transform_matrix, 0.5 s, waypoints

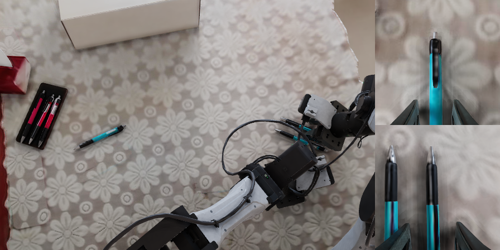R 358 -325 19, 25 42 -87, 85 -53 0, 40. L 230 -262 21, 6 -57 -82, -100 -9 -1, 31. Camera 99 18 951, 32 -4 -95, -14 -99 0
right matrix: 0.463 0.849 0.255 0.358 0.740 -0.529 0.416 -0.325 0.488 -0.004 -0.873 0.019; gripper: 0.040
left matrix: 0.067 -0.996 0.058 0.230 -0.817 -0.088 -0.570 -0.262 0.573 -0.009 -0.820 0.021; gripper: 0.031

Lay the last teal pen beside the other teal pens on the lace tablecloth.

right matrix: 0.460 0.849 0.259 0.354 0.742 -0.528 0.413 -0.355 0.488 0.002 -0.873 0.089
left matrix: 0.070 -0.996 0.056 0.236 -0.820 -0.090 -0.566 -0.222 0.569 -0.006 -0.823 0.071; gripper: 0.032
